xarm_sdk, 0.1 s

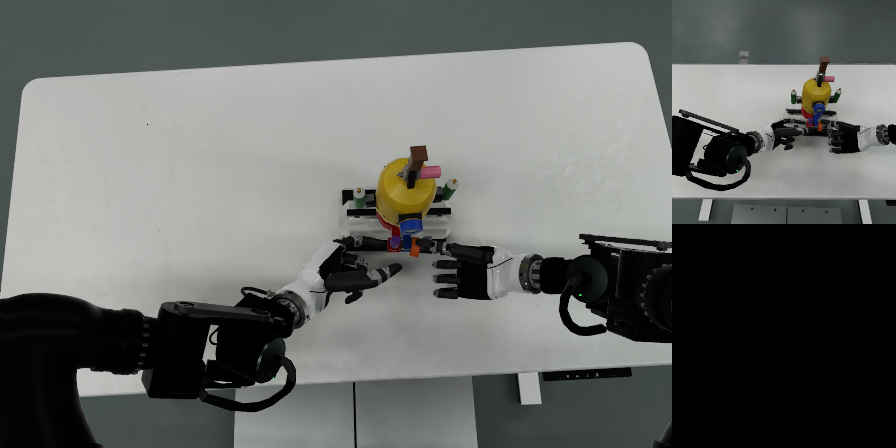R 394 -95 97, 51 86 6, 9 2 -100, 48, tips -42 118 190, -43 182 204, -49 122 152, -69 128 142, -89 134 133. L 372 -46 130, 37 -93 4, 71 25 -66, 58, tips 37 84 198, 40 174 210, 44 111 155, 66 115 148, 87 119 142. Camera 158 27 959, 30 0 -95, 0 -100 0
right.set_servo_cartesian([394.4, -95.2, 96.6, -86.3, -3.8, -31.1])
right.set_gripper_position(427)
right.move_thumb(-42.2, 117.8, 189.8)
right.move_index(-42.7, 181.8, 204.5)
right.move_middle(-49.3, 121.8, 151.5)
right.move_ring(-68.9, 128.0, 141.7)
right.move_little(-88.7, 134.4, 132.8)
left.set_servo_cartesian([372.5, -46.3, 129.8, -86.5, 48.6, -155.9])
left.set_gripper_position(482)
left.move_thumb(37.0, 84.3, 198.2)
left.move_index(40.0, 173.8, 210.1)
left.move_middle(43.8, 111.4, 154.9)
left.move_ring(65.5, 115.3, 148.4)
left.move_little(87.0, 118.6, 142.2)

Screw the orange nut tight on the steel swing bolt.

right.set_servo_cartesian([391.3, -93.2, 97.7, -81.9, -11.1, -31.2])
right.set_gripper_position(477)
right.move_thumb(-42.1, 118.6, 189.7)
right.move_index(-42.9, 181.0, 204.6)
right.move_middle(-49.2, 121.8, 151.4)
right.move_ring(-68.9, 128.0, 141.6)
right.move_little(-88.7, 134.4, 132.7)
left.set_servo_cartesian([372.4, -46.3, 129.8, -86.5, 48.6, -155.9])
left.set_gripper_position(519)
left.move_thumb(37.1, 84.9, 198.2)
left.move_index(40.0, 173.2, 210.2)
